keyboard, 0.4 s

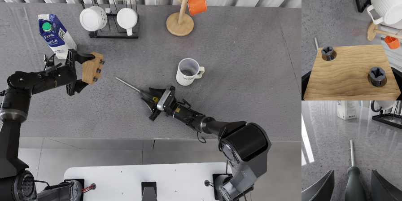R 2 756 282, -81 22 55, 56 0 83, 47. L -207 614 325, 62 57 54, 25 -80 55, 88. Camera 789, 1 94 33, 100 -1 0

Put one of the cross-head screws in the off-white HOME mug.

R> d2 r6 s1 j1 z3 L> x41
